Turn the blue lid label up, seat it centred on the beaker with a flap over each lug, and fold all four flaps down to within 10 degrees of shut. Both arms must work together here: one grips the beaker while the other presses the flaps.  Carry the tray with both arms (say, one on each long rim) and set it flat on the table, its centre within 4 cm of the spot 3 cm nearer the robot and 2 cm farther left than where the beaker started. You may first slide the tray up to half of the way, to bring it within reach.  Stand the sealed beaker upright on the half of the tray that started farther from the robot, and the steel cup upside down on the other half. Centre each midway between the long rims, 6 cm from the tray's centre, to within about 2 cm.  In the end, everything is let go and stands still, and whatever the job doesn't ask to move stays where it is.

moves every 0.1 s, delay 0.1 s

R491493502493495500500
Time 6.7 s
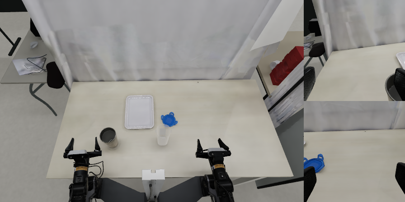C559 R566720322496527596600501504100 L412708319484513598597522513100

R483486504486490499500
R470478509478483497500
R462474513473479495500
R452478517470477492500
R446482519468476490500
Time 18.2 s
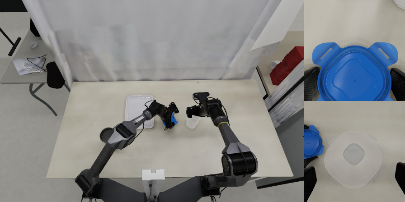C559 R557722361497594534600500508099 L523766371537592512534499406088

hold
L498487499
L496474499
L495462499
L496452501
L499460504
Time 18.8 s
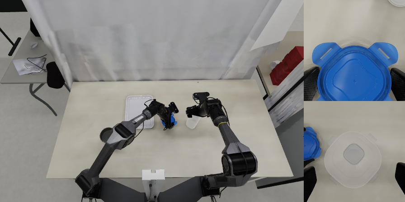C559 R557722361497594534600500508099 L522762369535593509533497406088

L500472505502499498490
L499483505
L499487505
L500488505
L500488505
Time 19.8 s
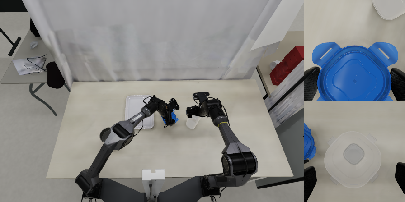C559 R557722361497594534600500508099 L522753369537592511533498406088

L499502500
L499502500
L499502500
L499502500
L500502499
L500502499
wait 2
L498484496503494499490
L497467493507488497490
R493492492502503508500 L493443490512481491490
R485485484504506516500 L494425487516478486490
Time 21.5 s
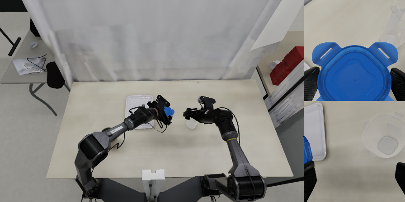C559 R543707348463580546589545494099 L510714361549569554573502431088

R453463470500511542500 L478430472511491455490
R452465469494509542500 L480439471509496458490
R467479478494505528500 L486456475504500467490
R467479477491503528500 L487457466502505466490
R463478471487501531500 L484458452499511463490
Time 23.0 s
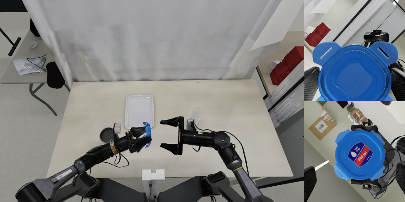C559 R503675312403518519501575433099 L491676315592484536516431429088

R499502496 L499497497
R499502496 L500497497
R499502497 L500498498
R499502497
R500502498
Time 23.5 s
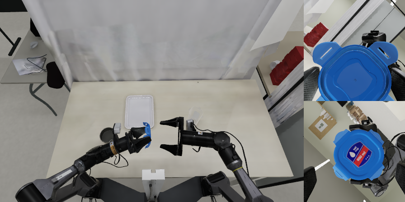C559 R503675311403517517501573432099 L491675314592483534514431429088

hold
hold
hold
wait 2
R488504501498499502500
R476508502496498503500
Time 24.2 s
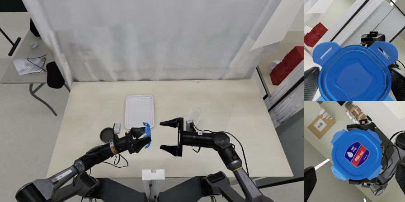C559 R502675310403517516501572431099 L491675314592483534514431429088

R469509506497499502500
R468510513498501501500
R474508513
R480505511
R488502508
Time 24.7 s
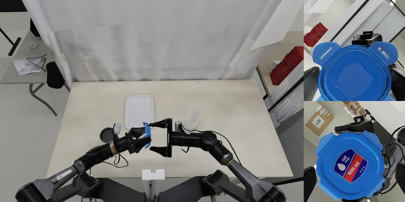C559 R491678310402515512501569427099 L491675314592483534514431429088

R494499506
R497499505
R498499505
R498499505
R498499505
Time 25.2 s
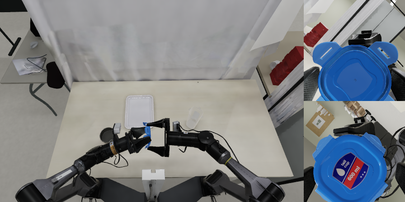C559 R489679311402515512501569427099 L491675314592483534514431429088

R498499504501501499476
R499499502501501499476
R499500500500500499488
R500501500500500499489
R500501500500500500489
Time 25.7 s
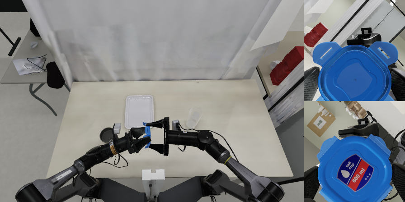C559 R489678312402515514500570428087 L491675314592483534514432428088

hold
L500500501500499500514
L500500501500500500513
L500501501500500500509
hold
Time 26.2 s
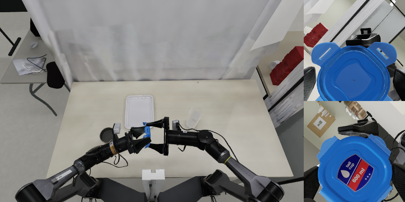C559 R489678312402515514500570428087 L490675314592482534514431429099

hold
hold
L489503496
L477506492
L471508488
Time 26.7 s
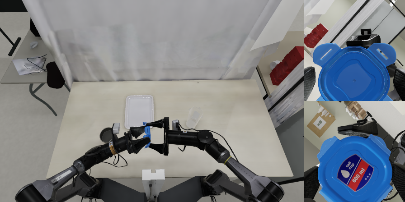C559 R489678312402515514501570429087 L489675314592482535514432428099

L472508486
L483506489
L492504492
L498503495
L499502497
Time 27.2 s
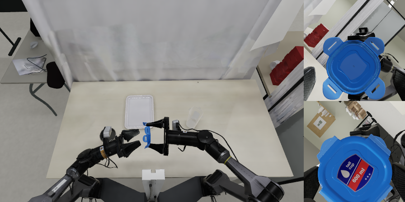C559 R489678312402515514500570428087 L480677311592482534513432428099

L499502498
L499502498
L499502499
hold
hold
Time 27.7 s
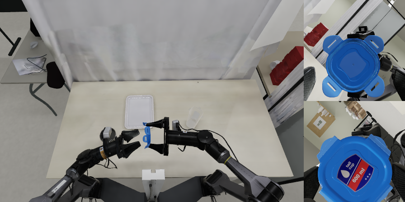C559 R489678312402515514501570428087 L480677310592482534513431428099

hold
hold
R511497510507500493490
R522495520515500487490
R535503532521500476490 L512509510502500503500
R543514539524500468490 L523518519503500507500
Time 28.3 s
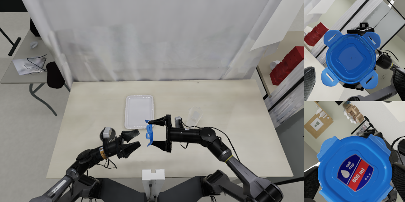C559 R493678316403521515506576436087 L480677310592482534513432428099

R548529543522500462490 L537532529506499511500
R552539545520500459490 L546541535508498514500
R556543546518498457490 L551550536511497517500
R560543547517496456490 L553554535513496518500
R563541547516494456490 L554554533516496518500
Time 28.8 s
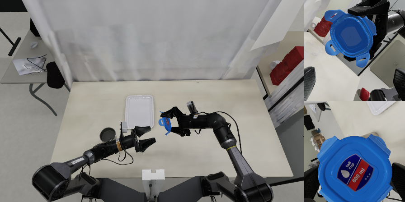C559 R512690333424560524549578461087 L496694321595497532523440424099

R565539546515491456490 L553556532518495517500
R566536544514488456490 L553556532520494517500
R566533543512486456490 L553555533521492517500
R566528543510483457490 L553551538524489516500
R566525542509482457490 L553547542525487515500
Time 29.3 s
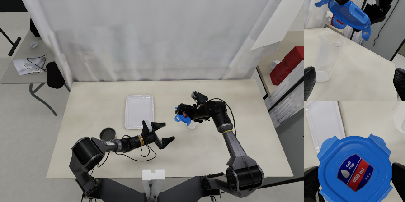C559 R537706351465589530590541486087 L518717334592511539540468414099

R557526536507483464490 L545538541523486512500
R548528531505486470490 L537531537520486510500
R530527523505491481490 L522519523513491507500
R516527515504496490490 L511510511506495504500
R508523509504499496490 L505504503502498502500
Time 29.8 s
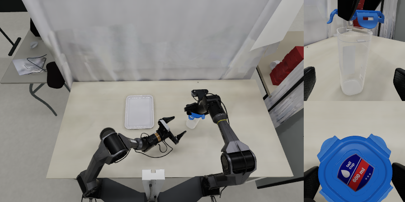C559 R555720362496595531600501508087 L533731348582511556556499417099

R505519508504500498490 L504502500
R504510508504500498490 L504502500
R504504508503500498490 L504502500
R504501507 L503502499
R504500506 L502502499
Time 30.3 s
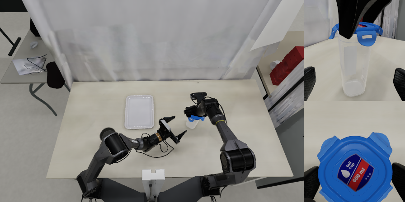C559 R555724362497595532600501508087 L533731348582511556557500418099

R504500506
R504499506
R503499506
R502499504
R501499503
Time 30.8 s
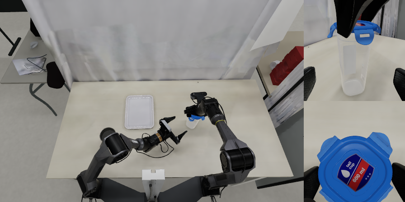C559 R555725363498594533600499509087 L534732348582512556557500418099

R500499502
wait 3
R501499501
R501499501
R501501501
R500503501
R500504501
R500506500
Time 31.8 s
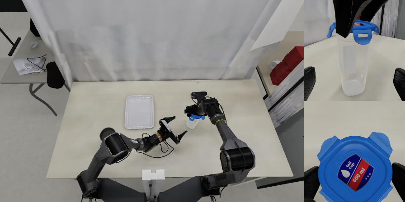C559 R556725364498594534600499508087 L534732348582512556557500418099

R500507499
R501508498
R501507497
R501506497
R500506496
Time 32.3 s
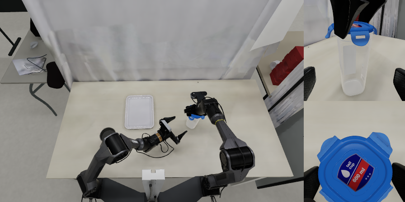C559 R556725365498594535600499508087 L534732348582512556557500418099

R500506496
R501506496
R501506496
R500506496
R500505496
R501501496
R500497495
R500497495
R501498495
R500498496
R500498496
R500498496
R500498496
R500498497
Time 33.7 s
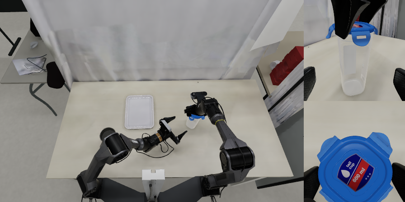C559 R556726364498594535600499508087 L534732348582512556557500418099

R500498498
R500498500
R500498501
R499498501
R499498501
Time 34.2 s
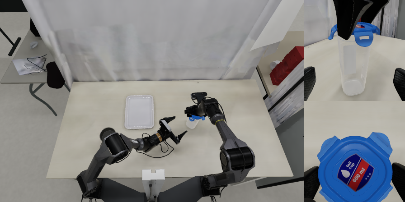C559 R556726363499594533600499508087 L534732348582512556557500418099

R500498501
R500498501
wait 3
R499499501
R499500502
R499501502
R499502501
R499503501
R499504501
R499505501
R499506500
R499507499
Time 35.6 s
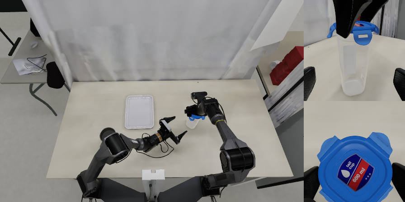C559 R556725364498594535600499508087 L534732348582512556557500418099

R499508499
R499508499
R499507499
R499507499
R499507498
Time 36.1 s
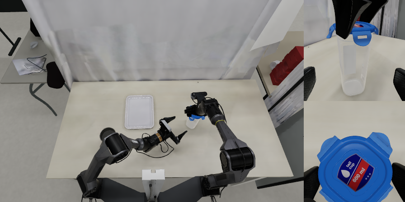C559 R556725364498594535600499508087 L534732348582512556557500418099

R499507498
R499506499
R499504500
R500502500
hold
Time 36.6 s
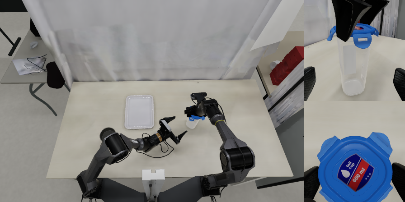C559 R556727364498594535600499508087 L534732348582512556557500418099

hold
R500500499500500500514 L510510507499500501500
R500498499500500500513 L520520513
R500498500500500500509 L533535521498500503500
L541545526497500505500
R500489500 L545544528497501505500
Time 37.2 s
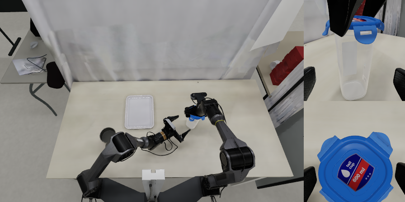C559 R556727364498594534600499508099 L541739354582513556557500418099

R500479500 L546538528498501504500
R500481500 L537525522
R500486499 L528514517
R500491499501508500500 L516506509
R501492500502516500500 L507502504
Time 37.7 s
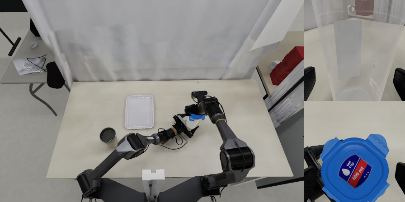C559 R556724364499594533600499507099 L557752364581517556557501418099

R501492501503527499500 L502500500
R502493501504534498500
R503494501505540498500
R504496502505542498500
R505496502504539498500 L501500500499500500460
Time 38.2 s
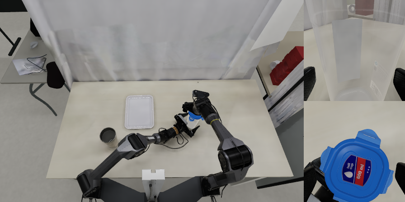C559 R556723364514593534594498466099 L558753365581518556557501418099

R505496501503535498500 L500499500500500499460
R504496500502522498500 L500499500500500499468
R504495499501511498500 L500499500500500500484
R503495499501503498500 L500499500500500500484
R503495500 L500499500500500499484
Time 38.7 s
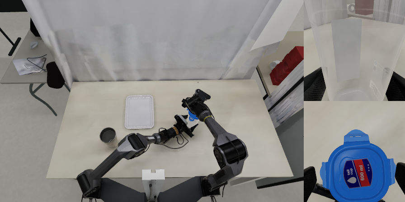C559 R556724365527591530576499436099 L558753365581518556557500418069

R502495500
R502495499
R502495499
R501496500
R501497500
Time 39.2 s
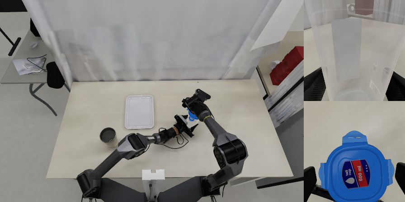C559 R557723365528591530576498435099 L558753365581518556557500418069

R500498500
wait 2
R500501499
R500504498
R500513498
R501522498
R500527499
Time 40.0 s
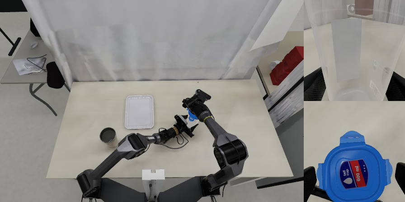C559 R557724364529591530576498435099 L558753365581518556557500418069

R499530501
R499524500
R500517500
R500514498
R500510498
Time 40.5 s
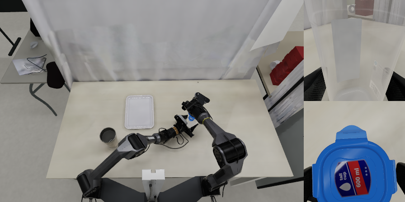C559 R557730364528590532576499435099 L558753365581517556557499418069

R500509499
R500509499
R500507499498500500479
R500504499499500500479
R501502499499500500489
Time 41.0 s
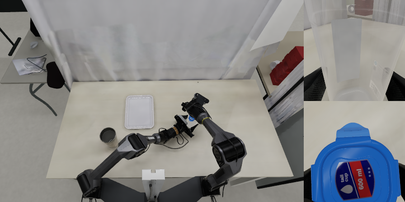C559 R557732364528591531576498435090 L558753365581517555556500417069

R501501499499500500489
R500501499499500500489
R500501499499500500514
R500501499500500500511
R500501499500500500507
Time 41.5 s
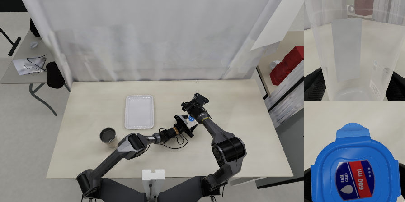C559 R557732364529591530576498435099 L558753365581517555556500417069

hold
R499498501
R499498501
R500489501
R500479501
R500472501
R500468500
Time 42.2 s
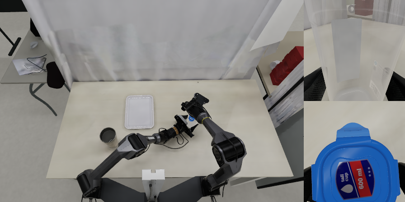C559 R557729364528591530576498435099 L558753365581517555556500417069

R500477500
R500486499
R499492500500491500500
R499493500500482501500
R498493501501470501500
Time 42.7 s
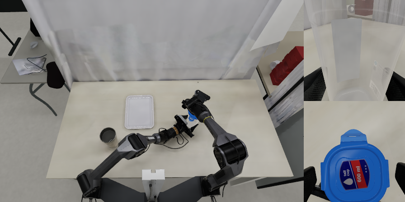C559 R557725364527591531579497439099 L558753365581517555556500417069

R498494501501463501500
R498494502502461501500
R497494502502462501500
R497495502502463500500
R497495502502464500500
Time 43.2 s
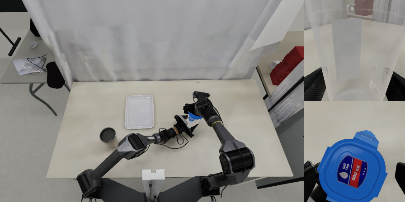C559 R557724364508592538599498483099 L558753365581517555556500417069

R497496502502464501500
R497495502502464501500
R496496502503465501500
R496496502503465501500
R496497501502463501500
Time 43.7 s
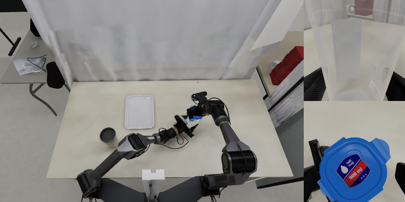C559 R556724364486592537593499537099 L558753365581517555556500417069

R497498501501461501500
R497498501501464501500
R497498501501468501500
R497497501501480501500
R497497501501490501500
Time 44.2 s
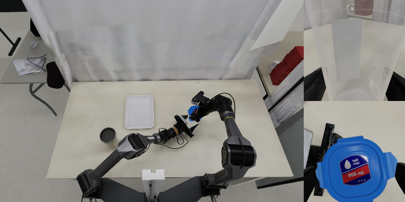C559 R556724364471592527569500573099 L558753365581517555556500417069

R498496502501497501500
R499496502
R499505502
R499515502
R499523502
